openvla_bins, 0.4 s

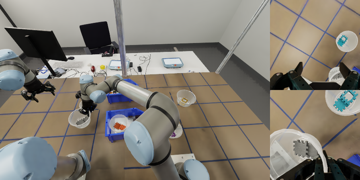R -342 184 819, -19 81 56, 64 -33 69, 7. L -565 52 705, -2 64 76, 82 -43 38, 90. Camera 901, 0 -68 -74

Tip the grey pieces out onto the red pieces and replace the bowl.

128 119 118 128 128 128 19 128 128 128 128 128 128 255
